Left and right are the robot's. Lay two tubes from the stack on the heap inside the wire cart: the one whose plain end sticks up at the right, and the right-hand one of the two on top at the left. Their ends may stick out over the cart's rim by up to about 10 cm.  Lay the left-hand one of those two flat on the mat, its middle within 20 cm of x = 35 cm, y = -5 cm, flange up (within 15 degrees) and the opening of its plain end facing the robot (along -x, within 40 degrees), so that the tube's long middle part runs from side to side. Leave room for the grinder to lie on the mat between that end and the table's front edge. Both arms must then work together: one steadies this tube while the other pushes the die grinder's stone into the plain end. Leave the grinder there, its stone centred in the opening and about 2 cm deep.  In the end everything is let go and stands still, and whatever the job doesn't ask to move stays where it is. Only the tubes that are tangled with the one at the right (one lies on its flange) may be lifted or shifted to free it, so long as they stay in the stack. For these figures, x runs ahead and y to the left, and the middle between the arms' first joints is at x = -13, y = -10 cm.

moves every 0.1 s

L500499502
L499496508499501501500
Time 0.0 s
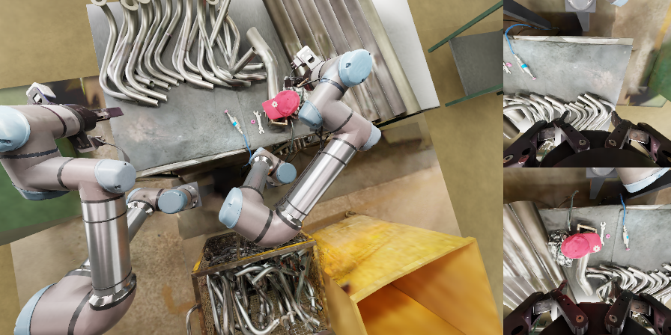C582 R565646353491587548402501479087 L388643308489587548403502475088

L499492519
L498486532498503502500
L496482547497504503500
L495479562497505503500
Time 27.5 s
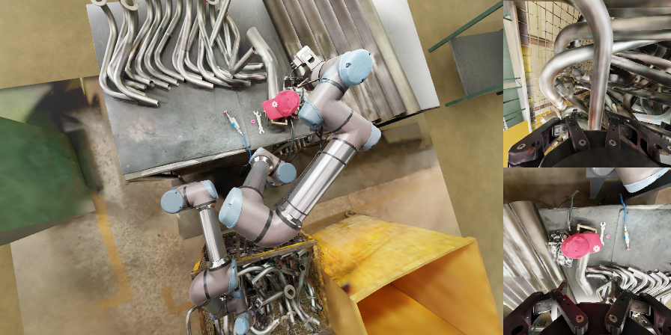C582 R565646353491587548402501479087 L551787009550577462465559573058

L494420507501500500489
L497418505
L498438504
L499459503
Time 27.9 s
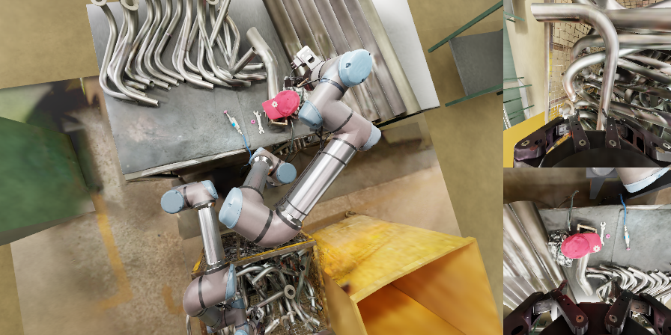C582 R565646353491587548402501479087 L550768010551577462465559573047

L499478502
L499491502
L499498502
L499501502
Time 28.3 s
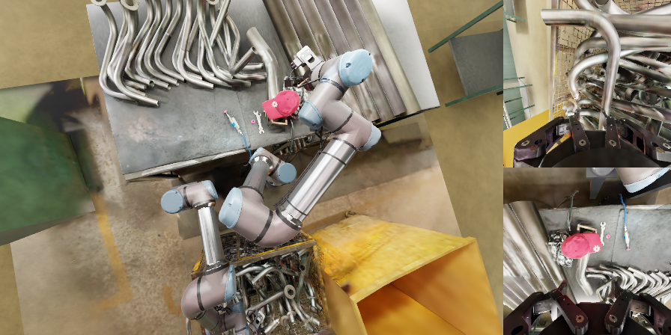C582 R565646353491587548402501479087 L550763010551577462465559573047

L499502502
L500502501
L500502501
hold
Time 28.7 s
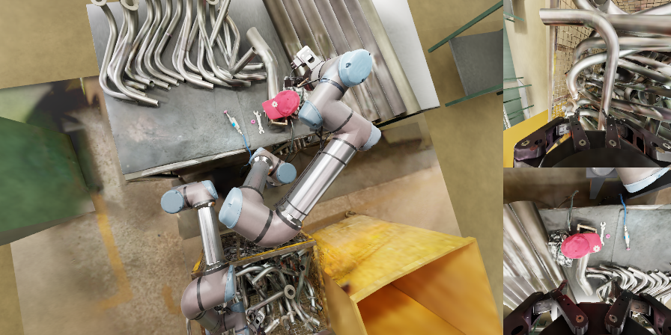C582 R565646353491587548402501479087 L550764011550578462465558573048

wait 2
L494498497500501500500
L477491489501504500500
L449479477502509499500
L413463463504515499500
L374448453505521497500
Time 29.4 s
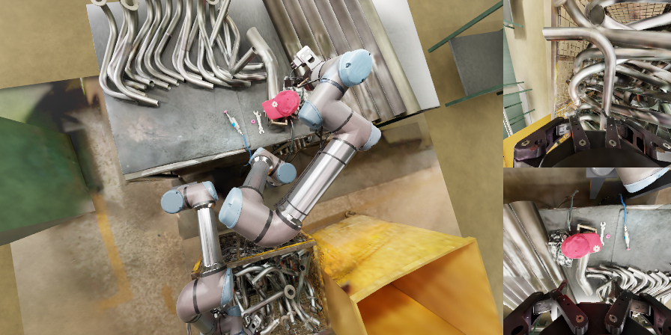C582 R565646353491587548402501479087 L539760006548578461470557576048

L391455461505518498500
L362444460505523497500
L395458472504518497500
L358445472505524496500
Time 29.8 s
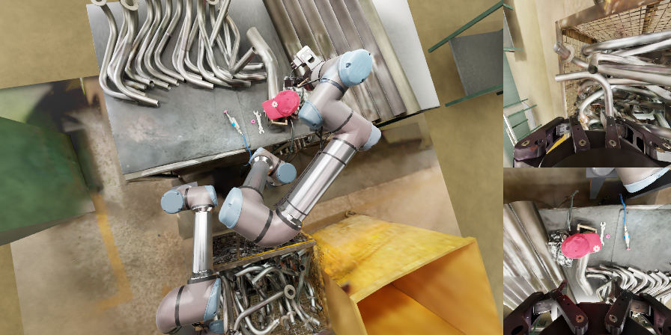C582 R565646353491587548402501479087 L510748000542579456485554583048

L389457480504519497500
L346441484506526496500
L379454490505520497500
L334438498506528495500
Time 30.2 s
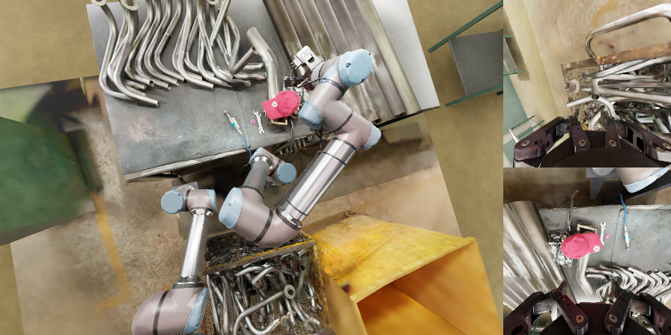C582 R565646353491587548402501479087 L477736000536580452502551586048

L370451502504522496500
L402463504503517497500
L365450516504523495500
L394461515504518496500
